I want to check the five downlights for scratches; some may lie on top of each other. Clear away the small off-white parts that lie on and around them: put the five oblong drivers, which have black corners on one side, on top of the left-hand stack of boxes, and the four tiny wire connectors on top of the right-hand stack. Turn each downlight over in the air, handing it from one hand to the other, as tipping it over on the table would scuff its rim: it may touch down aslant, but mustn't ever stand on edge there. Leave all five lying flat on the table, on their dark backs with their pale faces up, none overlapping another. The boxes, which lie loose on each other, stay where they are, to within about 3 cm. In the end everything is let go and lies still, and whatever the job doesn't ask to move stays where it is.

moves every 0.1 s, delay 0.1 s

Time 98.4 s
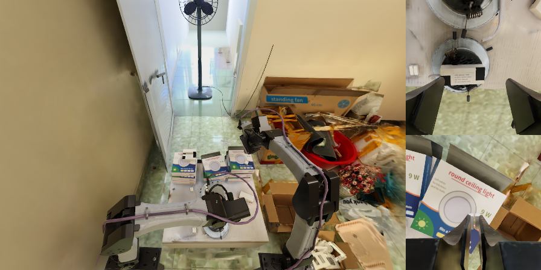C546 R556668385476581554587494548011 L518679308507585551598485511086

R497510497494497502491 L490504496500501505500
R497510497495497502491 L490504496500501505500
R497510497495497502491 L490504496500501505500
R498510497495497501491 L490504497500501504500
R498510497495497501491 L491504497500501504500
R498510497495497501491 L493504497500501503500
R498510497495498501491 L493504497500501503500
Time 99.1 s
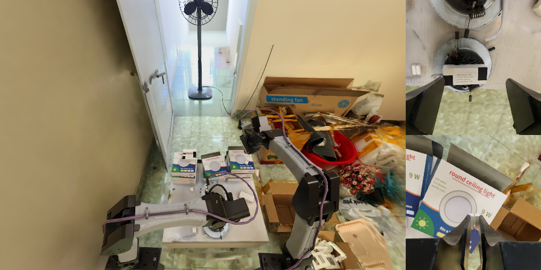C546 R555668385476581554587494549011 L517679308506586551598487512086

R498510497495498501491 L494504497500501503500
R498510497495498501491 L494504497500501503500
R498510497495498501491 L494504497
R499510497495498501491 L494504497
R499509497495498501491 L494504497
R499509497495498501491 L495503498
R499509498495498501491 L495503498
R499509498495498501491 L495503498
R499508498495498501491 L495503498
R499507498496498501491 L495503498
R499506498496499501491 L496503498
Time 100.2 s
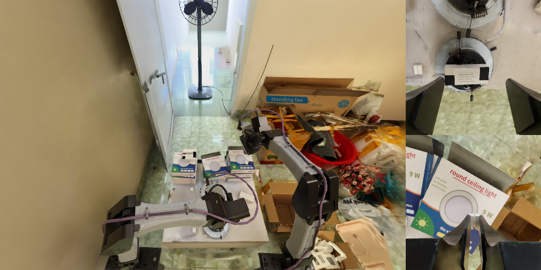C546 R555669385475581552587495549011 L516679308505586551599487511086

R499506498496499501491 L496503498
R499516499494499500491 L495510498500501504500
R499527499491499500491 L494517497499501506500
R499532499490499500491 L493527497499501509500
R500532498490499500491 L492534497498501512500
R500523498492499500491 L492531497498501511500
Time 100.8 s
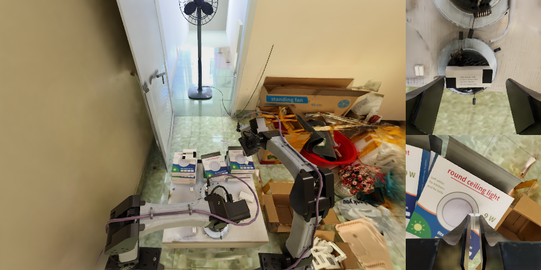C546 R555675385476584548587496549011 L516683308501586551599492511086

R500517497494499500491 L493525497499501509500
R499513497495499501491 L494513498499501505500
R499511497495499501491 L495507498500501503500
R499511497495499501520 L495505498500501502471
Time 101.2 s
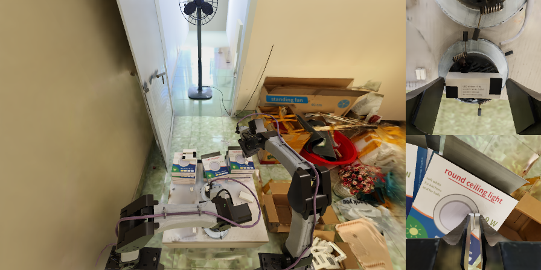C546 R556677385476585546587497549011 L515689308495587549599500511086

R499511497495499501520 L495505498500501502471
R500511497495499501516 L495505498500501502482
R500510497495499501500 L496505498500501502486
R500508497496499501500 L496505498500501502486
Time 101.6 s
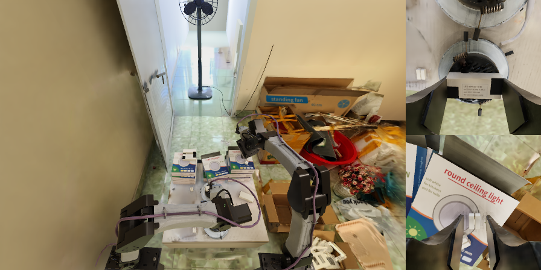C546 R556678385476586546587498550030 L515689308495587550599500511071

R499508497496499500500 L496505498499501502486
R499508497496499500500 L496505498
R500490496501499501500 L497491498500501497490
R500472496505499502500 L498477499501500493490
R501457492509499502500 L499460499502500487490
R501441489513499503500 L502444500503501482490
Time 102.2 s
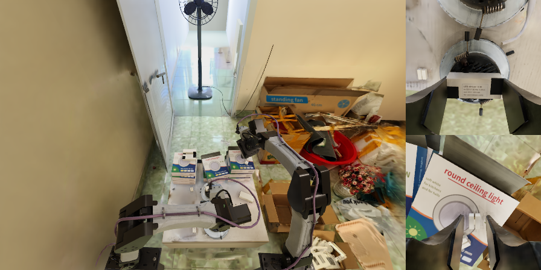C546 R556677385476585546587498550030 L514688308496586550599498511071

R511441469513504504500 L493436517504502483490
R520454451510508504500 L484437534505503488490
R530474433505512504500 L475445549504504494490
R534481430503515503500 L471450557503505498490
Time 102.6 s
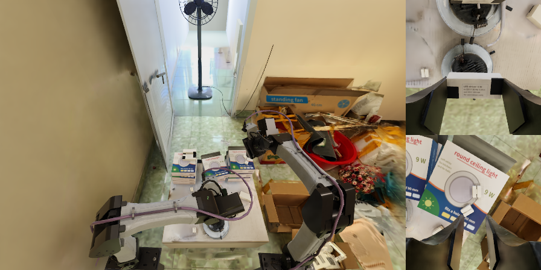C546 R560663374475580555588495547030 L512671313508583555598484510071

R535484428502516503500 L474453560504508499490
R534484427501516502500 L476453562505510498490
R531486430500515503500 L476466566506511499490
R528490433499513503500 L477476570506512499490
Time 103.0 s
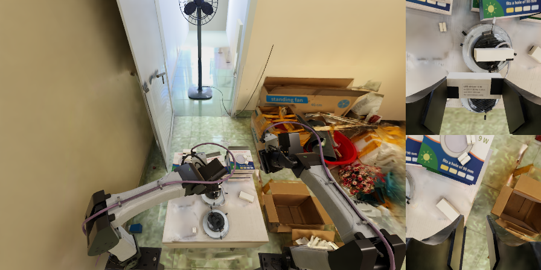C546 R571657353480576561594497535030 L500662334504582557599488511071

R522493444498511503500 L478484571506512500490
R516496453497509503500 L480488572506513500490
R510500467496506503500 L483491568506513500490
R506504476495504502500 L483490562506512500490
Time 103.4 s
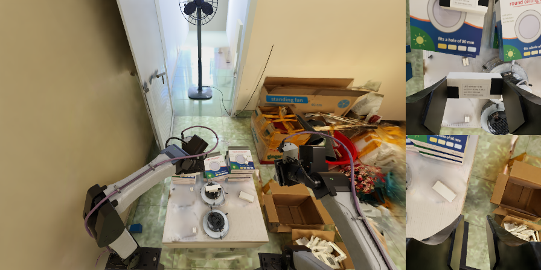C546 R580652338487574566597496524030 L486662355501582557600494508071

R501507484495502502500 L493494548504511499490
R498506488496501502500 L502497538504509498490
R498505491498501502500 L510499525503508497490
R498504492 L513498518503506496490
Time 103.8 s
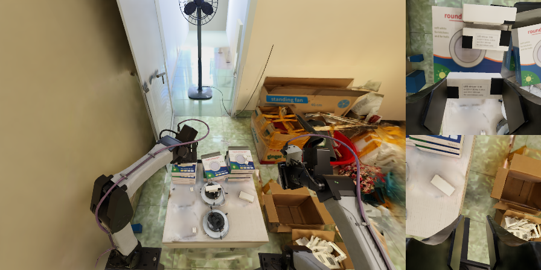C546 R581652335488576564598497522030 L478665367498583555600500503071

R498503492 L514491514504505494490
R498501493 L514486514505504493490
R498501493 L513485514506504492490
R498501493 L513485513506503493490
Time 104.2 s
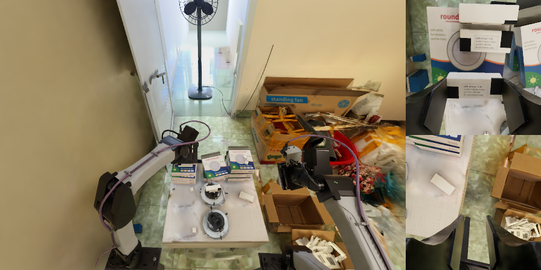C546 R581653335488576564598497522030 L478667368498585553600502501071

R498501493 L512486513506503493490
R498501493 L512486512505503493490
R498501493 L512486512505503493490
R498501494 L512486512505503493490
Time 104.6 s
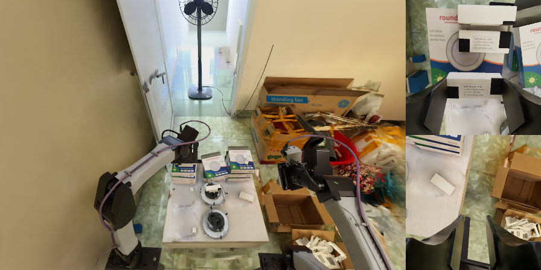C546 R581653334488576564598497522030 L478667368499584554600501500071

R498502495 L512486512505503493490
R499502497 L512486513506503493490
R499502499 L510488512505502494490
L508490510504502495490
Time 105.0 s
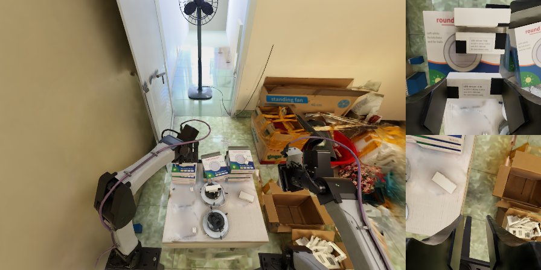C546 R581653333488576564598499521030 L480666368501584555600499499071

L507491509504501495490
L507490509504501495490
L507491509504501495490
L507490509504501495490
L507491509504501496490
L507491509504501496490
L507490509504501495490
L506491509504501496490
L507491509504501496490
L507491509504501495490
L507491509504501496490
L507491509504501496490
L506491509504501496490
L506491509504501496490
L507491509504501496490
L507491509504501496490
L506491509504501496490
L506491509504501496490
L506491509504501496490
L507491509504501496490
L507491509504501496490
L506491508503501496490
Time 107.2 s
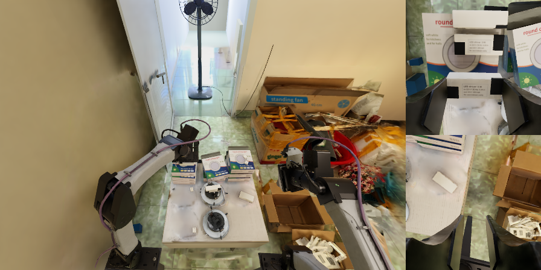C546 R581653333487576563598499521030 L480666369502583555600499499071

L505493507503501496490
L505493506503501496490
L504494506502501497490
L503495507502501497490
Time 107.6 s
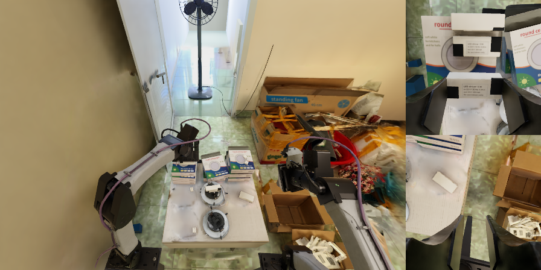C546 R581653333487576563598499521030 L480665369503583556600498499071

L502495507502501497490
L502495507502501497490
L503495507502501497490
L504495507502501497490
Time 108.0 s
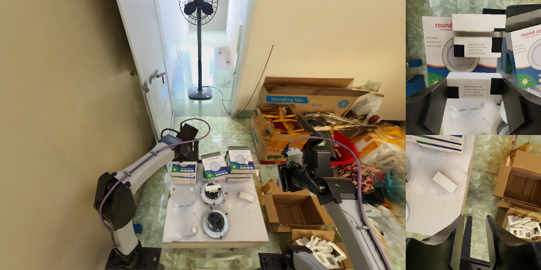C546 R581653333487576563598499521030 L480665370503583556600498498071

L504495506502501497490
L504495506502501497490
L504495507502501497490
L504495507502501497490
L504495507502500497490
L504495506502500497490
L504495506502500497490
L504495506502500497490
L503495506502500497490
L503495506502500497490
L504495506502500497490
L504495506502500497490
L503495506502500497490
L503495506502500497490
L503495506502500497490
L504495506502500497490
L504495506502500497490
L503496506502500497490
L503496505502500498490
L503497505
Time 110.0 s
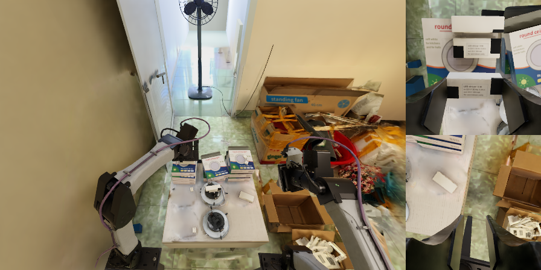C546 R581653333487576563598499521030 L480665370503583556600497498071

L503497504
L503497504
R492501498500496500500 L503503505500500499490
R483502496500493500500 L503509505499500500490
R465503493502487500500 L504519505497500501490
R449503491504482499500 L504526505495500502490
R436503487506478499500 L503524505495500502490
R430501486508476499500 L502520504496500502490
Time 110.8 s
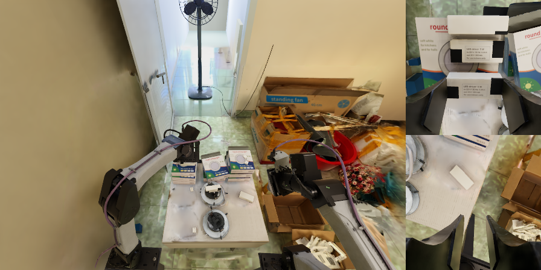C546 R567656329475578558592501539030 L481671371501585552600500498071

R427507486506476498506 L502511503
R426514488504477497506 L502505503499500499490
R427517489504477497505 L502503503
R427517489505476498500 L502503503
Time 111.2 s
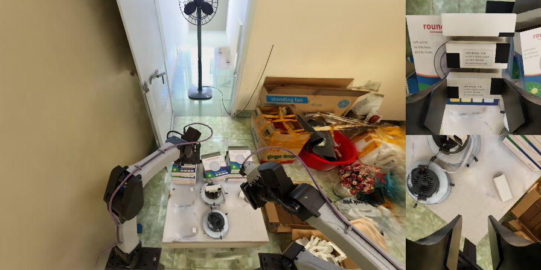C546 R541661319458578546573499569035 L481675371499587550600502498071

R427518486506474501500 L502503503500500499516
R424518485507471503500 L502503503500500499516
R425525486506470503500 L501485502504500497513
R425530486507468503500 L500467500508500494500
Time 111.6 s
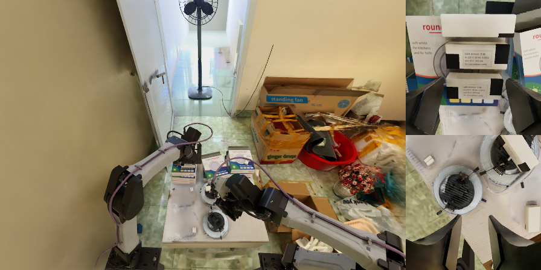C546 R519671311449580531549497587036 L481675371500587550600502498085

R422527488508467506500 L499447498512500491500
R418522489509466508500 L498429496517500489500
R426524488507468507500 L512445472512497491500
R433524487506469506500 L526472450505494494500
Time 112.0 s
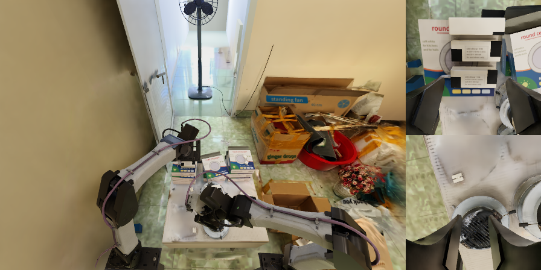C546 R499686304444582514519497598036 L481664371504582557600496498086

R450518491505476505500 L543509436497491498500
R463513495504482504500 L550537429491489502500
R475504499504488504500 L548533438491486500500
R480498501503492505500 L545523449494484497500
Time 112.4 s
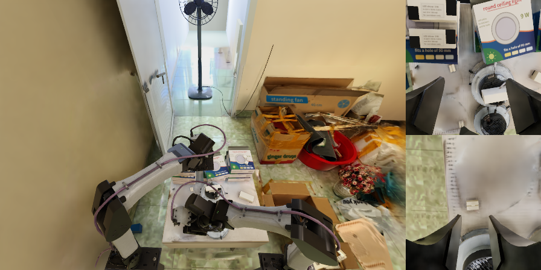C546 R488697300444583501498497600036 L501663350508581558600490500086

R484493501503494505500 L532519464496485498500
R485492501503495505500 L523515476498486499500
R486492502503496504500 L508515489498489502500
R487492502503496504500 L498516496498491504500
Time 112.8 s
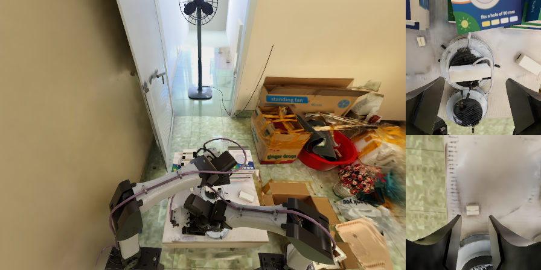C546 R487697300444583501496497600036 L513668341506584554599488507086

R487492501503496504500 L493511499499494505500
R487492501503496504500 L492505500500495504500
R487493501503496503500 L492502500500497504500
R487493501502496503500 L492502500500497503500
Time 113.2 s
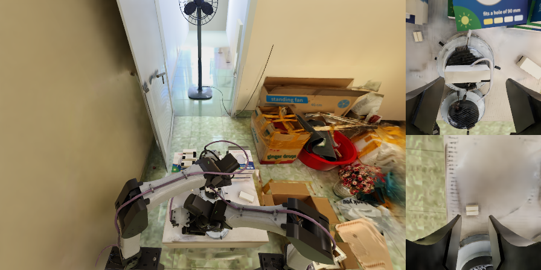C546 R487697300443582501496496600036 L514671340503585553599489512086

R487493501502496503500 L493502499500498504500
R488493501502496503500 L493502499500498504500
R489493501502497503500 L493502499500498504500
R489493501503497503500 L493502499500498504500
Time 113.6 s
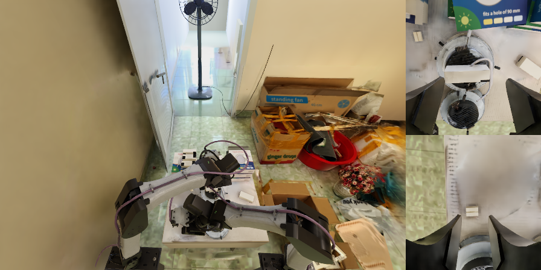C546 R487697300443582500495496600036 L514671340503585553599489512086

R489493501503497503500 L492502499500498504500
R489493501503497503500 L492503499500498504500
R489493501503497503500 L493503499500498504500
R489493502502497503500 L493503499500498504500
R490494502502497503500 L493503499500498504500
R493496502502498502500 L492502499500498504500
R496498501 L493502499501498503500
R496498501 L494502499501498503500
